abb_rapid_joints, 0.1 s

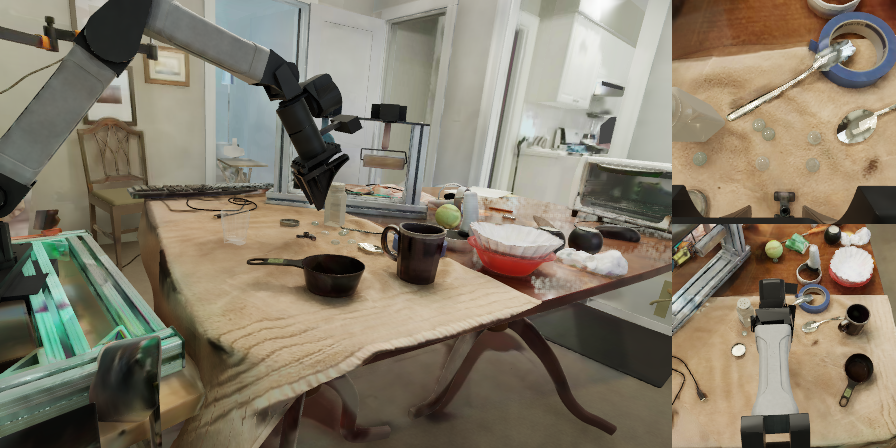R joints 4 126 109 -42 3 9, 514 35 83, 53 -1 -85, -9 -100 -4, 45. Camera 204 -655 232, 45 86 -25, 89 -45 8
MoveAbsJ [4.1,125.6,108.7,-41.6,3.0,8.8], vmax, fine, tool0;
g_MoveTo 44.8;

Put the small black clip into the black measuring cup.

MoveAbsJ [3.9,128.7,109.1,-44.3,3.9,9.4], vmax, fine, tool0;
g_MoveTo 45.6;
